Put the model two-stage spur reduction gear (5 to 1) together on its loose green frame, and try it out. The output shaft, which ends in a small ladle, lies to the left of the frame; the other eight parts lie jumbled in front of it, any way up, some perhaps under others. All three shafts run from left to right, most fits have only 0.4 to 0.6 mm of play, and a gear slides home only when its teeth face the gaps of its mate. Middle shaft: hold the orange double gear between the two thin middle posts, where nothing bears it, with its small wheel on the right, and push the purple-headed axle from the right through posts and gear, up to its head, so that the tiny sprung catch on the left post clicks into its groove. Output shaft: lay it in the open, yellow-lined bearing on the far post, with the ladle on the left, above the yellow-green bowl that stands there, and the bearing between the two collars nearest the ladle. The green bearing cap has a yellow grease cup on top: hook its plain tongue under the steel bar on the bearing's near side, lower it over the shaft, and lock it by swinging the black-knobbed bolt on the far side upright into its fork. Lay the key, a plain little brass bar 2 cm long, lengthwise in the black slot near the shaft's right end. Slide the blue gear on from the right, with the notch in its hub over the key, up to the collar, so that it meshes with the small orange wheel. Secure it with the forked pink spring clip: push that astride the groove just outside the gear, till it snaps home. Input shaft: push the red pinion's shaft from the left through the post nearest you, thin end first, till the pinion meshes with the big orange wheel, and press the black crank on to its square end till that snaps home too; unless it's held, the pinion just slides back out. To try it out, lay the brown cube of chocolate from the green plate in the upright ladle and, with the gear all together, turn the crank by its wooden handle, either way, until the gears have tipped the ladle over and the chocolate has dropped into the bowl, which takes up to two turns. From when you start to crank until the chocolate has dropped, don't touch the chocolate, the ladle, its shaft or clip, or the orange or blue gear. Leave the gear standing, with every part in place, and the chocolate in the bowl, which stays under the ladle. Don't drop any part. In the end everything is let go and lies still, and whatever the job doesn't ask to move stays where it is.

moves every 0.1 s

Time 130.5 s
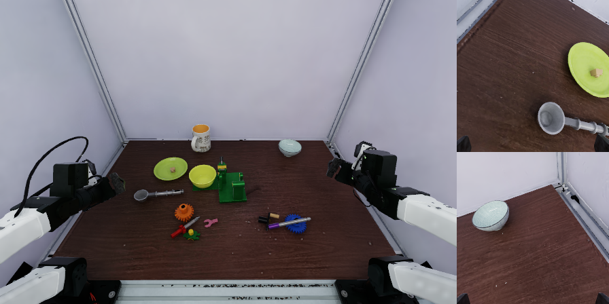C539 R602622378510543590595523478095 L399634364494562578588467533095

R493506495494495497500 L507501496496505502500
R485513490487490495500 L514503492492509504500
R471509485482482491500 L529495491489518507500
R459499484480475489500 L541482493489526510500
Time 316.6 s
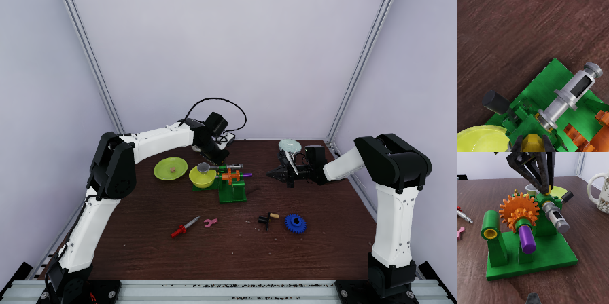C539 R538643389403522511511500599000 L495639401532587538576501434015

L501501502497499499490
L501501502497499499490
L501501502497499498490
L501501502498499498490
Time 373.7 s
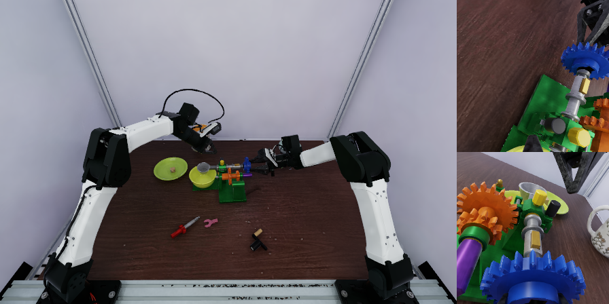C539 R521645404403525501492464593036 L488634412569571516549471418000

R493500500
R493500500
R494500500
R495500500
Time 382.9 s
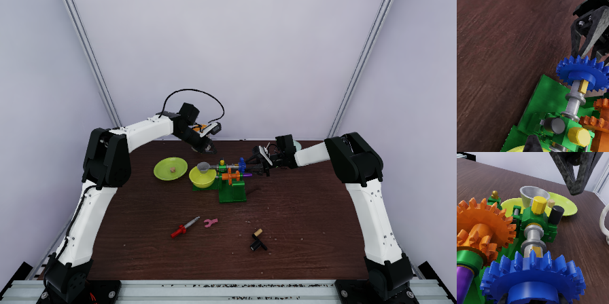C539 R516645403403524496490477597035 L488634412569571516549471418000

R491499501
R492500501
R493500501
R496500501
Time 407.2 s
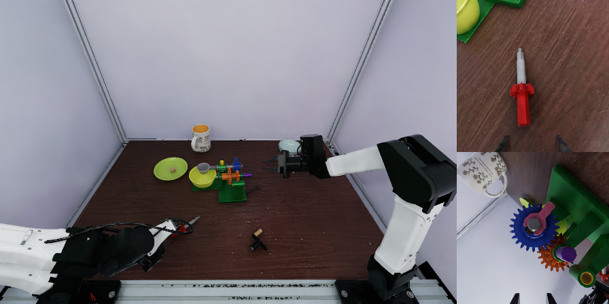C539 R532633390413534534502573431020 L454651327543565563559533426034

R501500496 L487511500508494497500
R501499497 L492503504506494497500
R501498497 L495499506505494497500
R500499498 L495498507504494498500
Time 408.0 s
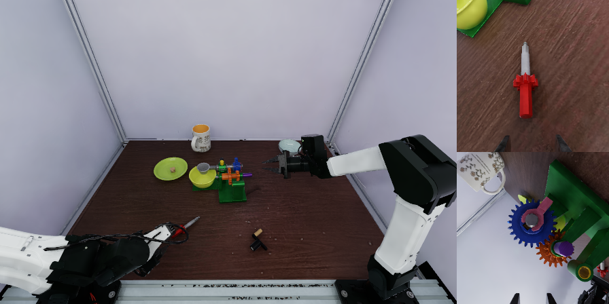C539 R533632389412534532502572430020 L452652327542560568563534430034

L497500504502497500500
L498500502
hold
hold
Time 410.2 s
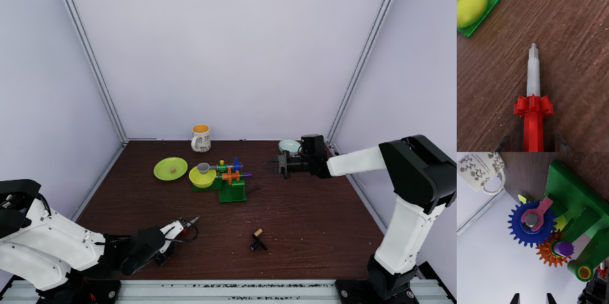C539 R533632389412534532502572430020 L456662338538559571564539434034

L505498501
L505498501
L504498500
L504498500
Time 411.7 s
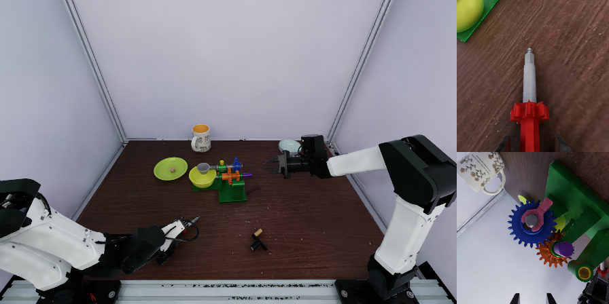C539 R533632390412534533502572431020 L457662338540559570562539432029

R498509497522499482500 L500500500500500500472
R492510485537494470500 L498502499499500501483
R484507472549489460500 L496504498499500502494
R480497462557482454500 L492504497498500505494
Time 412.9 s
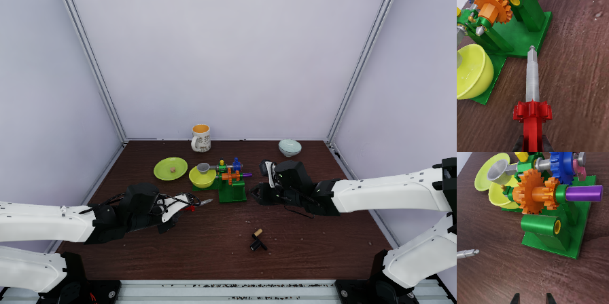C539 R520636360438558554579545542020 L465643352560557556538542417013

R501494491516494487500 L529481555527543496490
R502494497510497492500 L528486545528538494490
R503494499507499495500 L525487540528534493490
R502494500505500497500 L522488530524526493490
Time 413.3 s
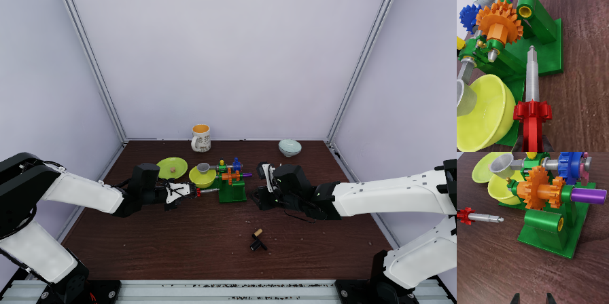C539 R520636358441558556580535548020 L468646369574548546515555418013

R501493500504500498500 L519490524520520493490
R501493499504499499500 L519491514514514494490
R501493499503499499500 L520492508510510495490
R500493499503499500500 L520491502507508496490
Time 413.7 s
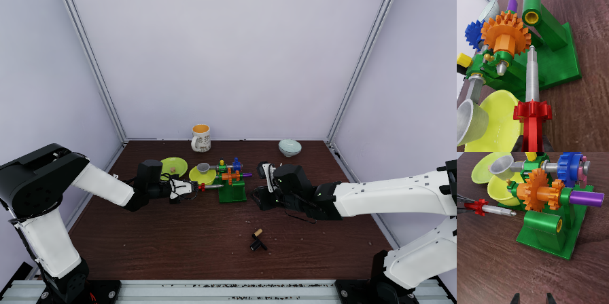C539 R521635358441557557581533549020 L472647376580542544509563423014

R500495500 L521490499505507497490
L518492496503506497490
L516494494502506497490
L511497495501505498490
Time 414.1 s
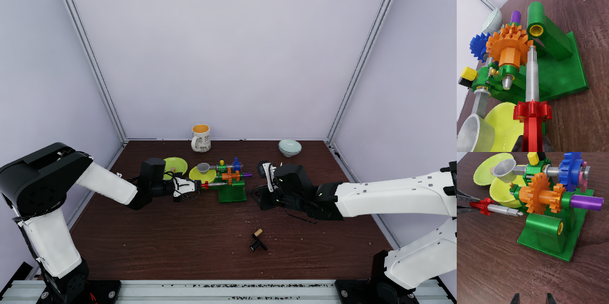C539 R521634358441557558580532550020 L475645376581540543508565425014

L508498496501504498490
L508497496501504498490
L507497496501504498490
L507497496501504498490
L507497496501503498490
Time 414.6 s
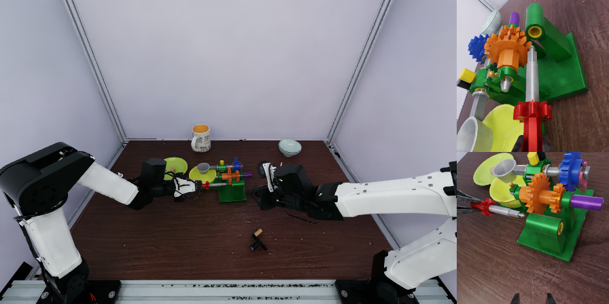C539 R521634358441557558580532550020 L476645376582539542507565425014

L505497497501503499490
L504497498
L501499499
hold
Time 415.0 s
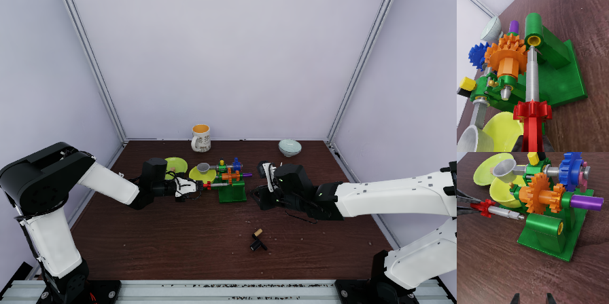C539 R521634358441557558580532550020 L477644375583538540507566425014

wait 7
L499502501499498501490
L499503502499497502490
L502503501499496502490
L505502501499496503490
L507500500499497503490
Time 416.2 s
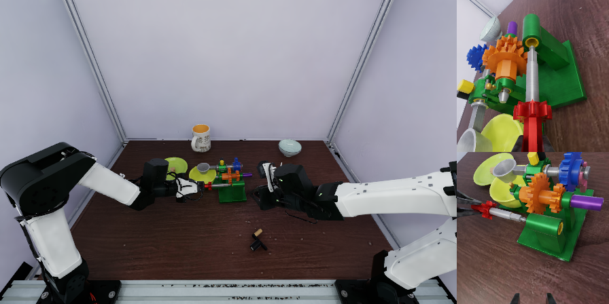C539 R521634358441557558580532550020 L479644375583539541506566426014

L506499501499497502490
L503498504499497501490
L500498504499497501490
L499498504499497501490
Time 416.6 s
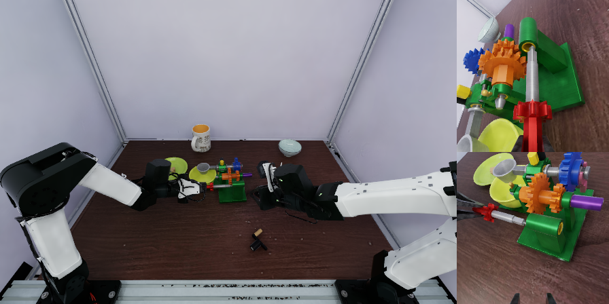C539 R521634358441557558580532550020 L480644374582539541505567426014

L499498504499497501490
L499498504499497501490
L500498504499497500490
L500497503
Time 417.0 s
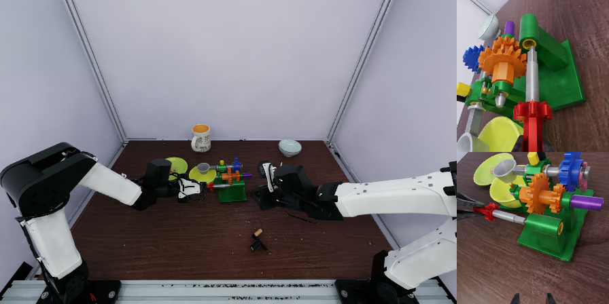C539 R521634358441557558580532550020 L480645375581540542506567426014

L500497502
L500498501
L500497501
L500497500
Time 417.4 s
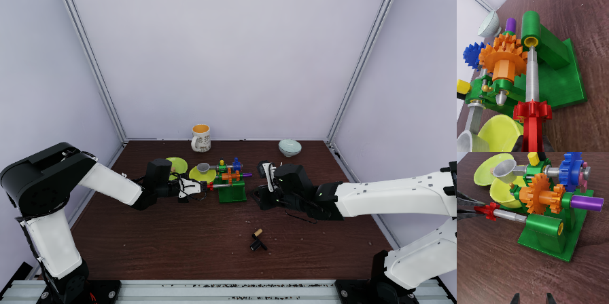C539 R521634358441557558580532550020 L480645375581541543507566425014

L500497500
L500497500
L500497500
L500497500
L500497500
L500498500
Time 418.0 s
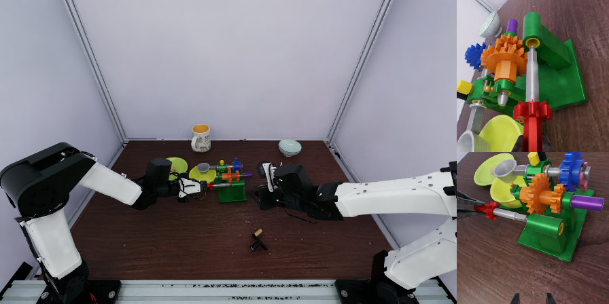C539 R521634358441557558580533550020 L480644375581540543507566425014

hold
hold
hold
hold
L501500499
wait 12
L501500500
L501500501
L503500501
L505500501
L505500501
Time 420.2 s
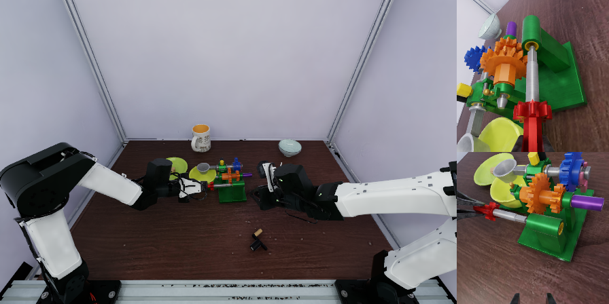C539 R521634358441557558580533550020 L480644375581540542506566425014

L505500502
L503500504
L502501504
L502501504
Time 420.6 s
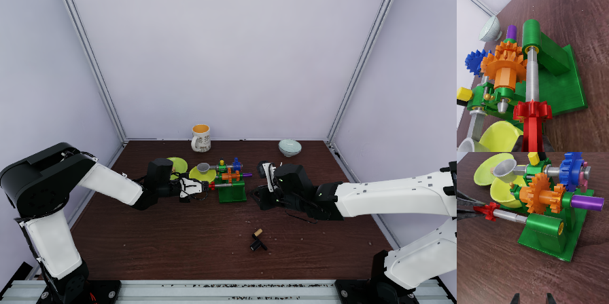C539 R521634358441557558580533550020 L481644374582540542506566425014

L503502504
L505502504
L506502504
L508502504
L510502504
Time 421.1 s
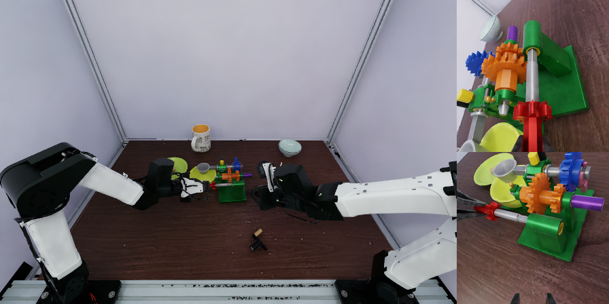C539 R521634358441557558580533550020 L482643375581540543506567426014

L512503504
L513502504
L512502503
L509502503
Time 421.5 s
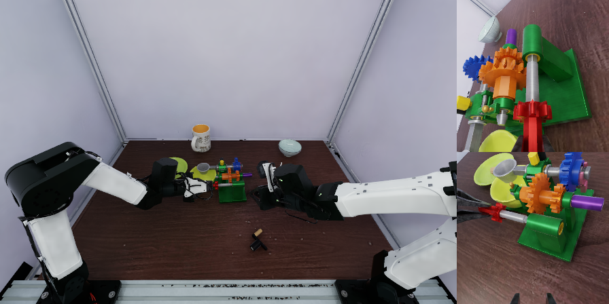C539 R521634358441557558580533550020 L485644375581540543506567426014

L506502502
L506501503
L505502503
L505502503
L505502502
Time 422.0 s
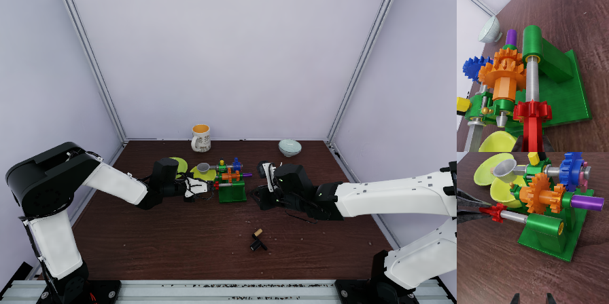C539 R521634358441557558580533550020 L485644375581540543506567426014

L504501503
L503502502
L501502502
hold
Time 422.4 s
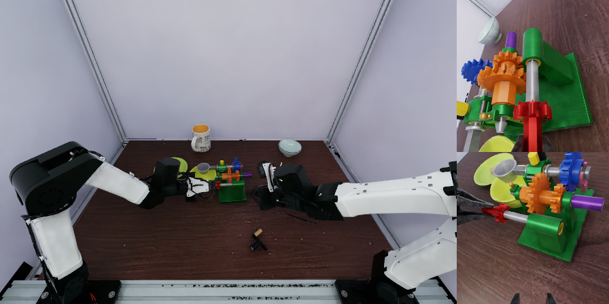C539 R521634358441557558580533550020 L486644375581540543507566425014

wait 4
L500500500
L502500500
L504500500
L506500501
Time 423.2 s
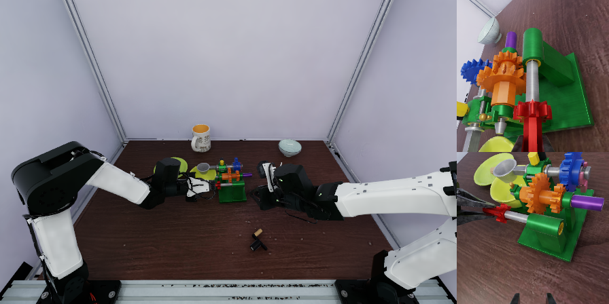C539 R521634358441557558580533550020 L487644375581540542507566425014

L507499501
L508499501
L509498501
L510498501
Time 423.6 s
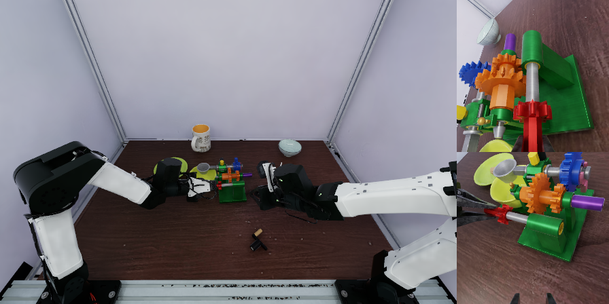C539 R521634358441557558580533550020 L488644375581540542507566425014

L508499501
L502499501
hold
hold
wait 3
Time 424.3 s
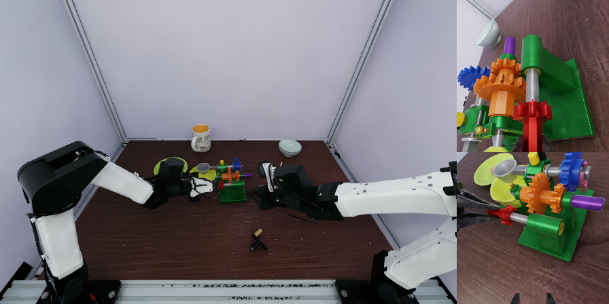C539 R521634358441557558580533550020 L489644376581540542507566425014

hold
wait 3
L500500501
L501500502
L505500502499499500490
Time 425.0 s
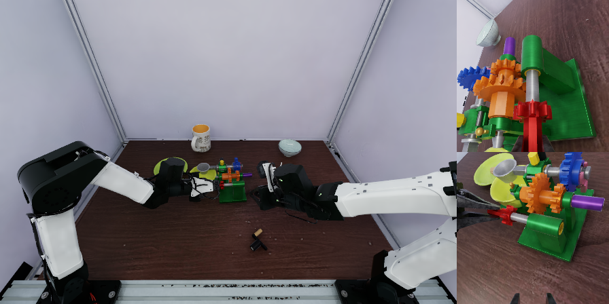C539 R521634358441557558580533550020 L490644376581540542506566425014

L508500502498499500490
L511500502
L512500502498500499490
L509500502
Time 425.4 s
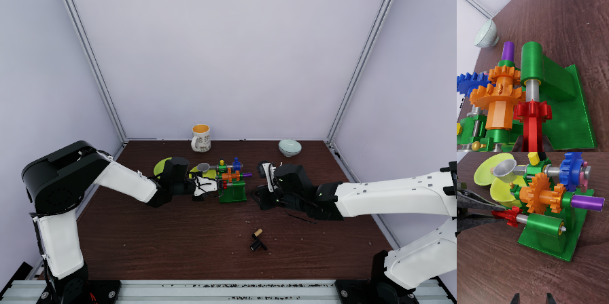C539 R521634358441557558580533550020 L493644376581541542506564424014

L507500501
L504500501
L502500501
L503500501
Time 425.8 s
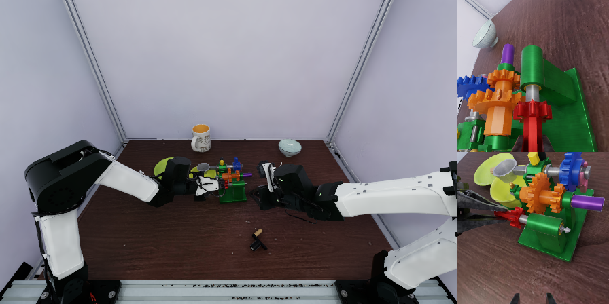C539 R521634358441557558580533550020 L494644376581541542507564423014

L504500501
L507499502
L509499502
L510499501501501499490
L510498501
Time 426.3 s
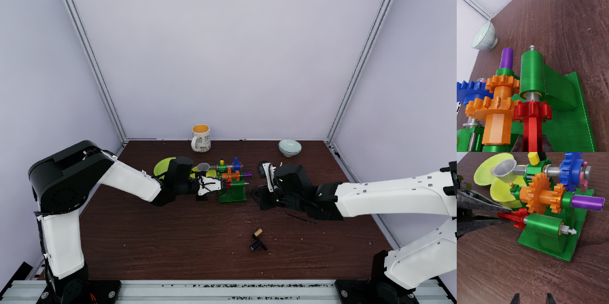C539 R521634358441557558580533550020 L496644376581542541507564423014

L509498501
L508498501
L507498500
L506498500
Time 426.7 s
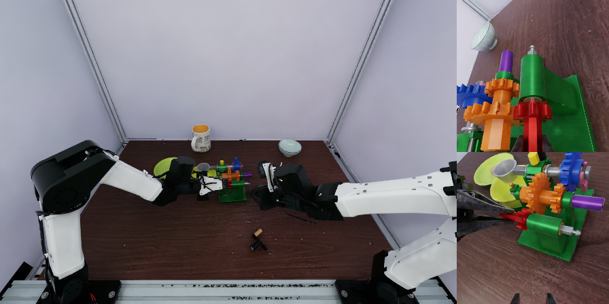C539 R521634358441557558580533550020 L497644376581542541507563423014

L505498501
L505498501
L505498501
L505498501
L504498500
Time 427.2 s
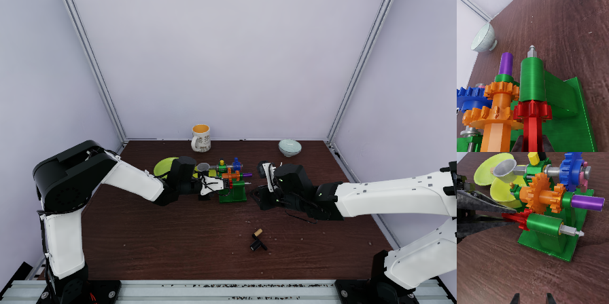C539 R521634358441557558580533550020 L498644376581542541506564423014

L501498500
L501498500
L501498500
L500498500
L500498500
L500498500
L500498500
hold
L500498500
hold
R504505491500499497500
R508510482500497494500
R519520461499493490507
R527526444500490487507
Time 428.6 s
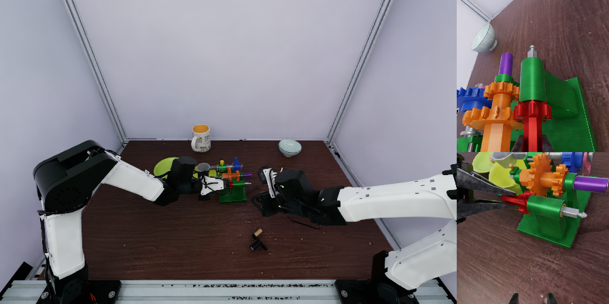C539 R523638352441560554580530553024 L498644376581542541506564423014

R534528436501487485505
R537530436503487484500
R537531446503488485500
R536531453504489485500
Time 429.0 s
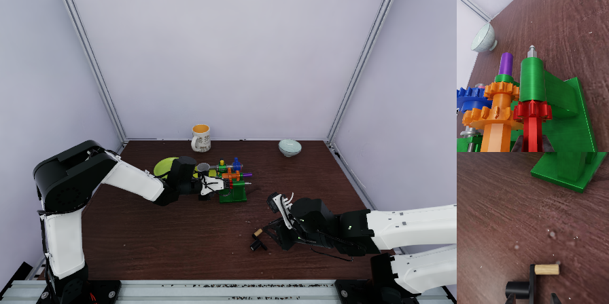C539 R532646331440566545573522565026 L498644376581541541506564423014

R531527464504491487500
R526522471504492489500
R519516481504495491500
R516513488504496493500
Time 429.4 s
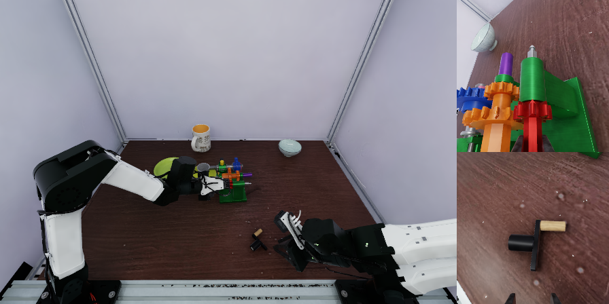C539 R537651322440569541568516572026 L498644376581541541506564423014

R511509495503499494500
R509506499503500495500
R507504500503500496500
R506503501502500497500
